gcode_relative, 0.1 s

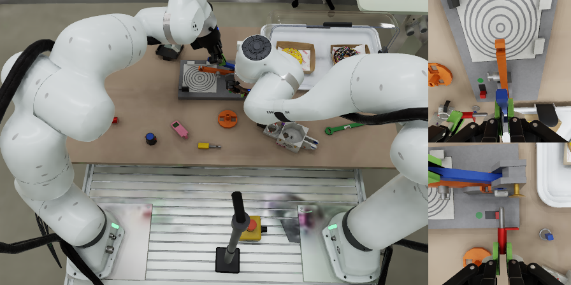R 416 -65 87, 26 -1 -97, -1 -100 0, 12. L 522 15 120, -1 -34 -94, 100 0 -1, 12. Camera -208 25 1051, 42 1 -91, 2 -100 0

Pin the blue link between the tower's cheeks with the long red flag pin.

T1 G91 G1 X2.5 Y-0.1 Z-0.9 A0.0 B0.0 C0.0 S0.0
T2 G91 G1 X0.0 Y0.0 Z0.0 A0.0 B0.0 C0.0 S0.0
